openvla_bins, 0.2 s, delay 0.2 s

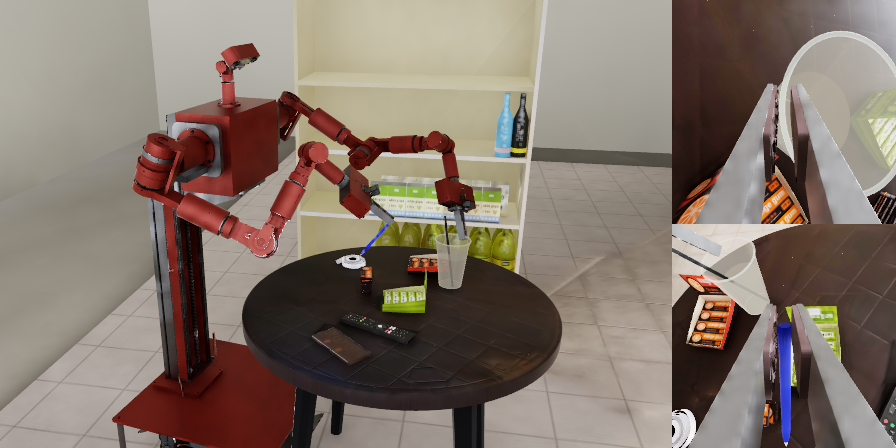R 147 -14 1814, 74 57 36, 0 54 -84, 8. L 392 36 2009, 12 95 -28, -65 -14 -75, 7. Camera 871, 0 -94 -34

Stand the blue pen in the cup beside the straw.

160 101 138 125 127 86 0 128 128 128 128 128 128 12
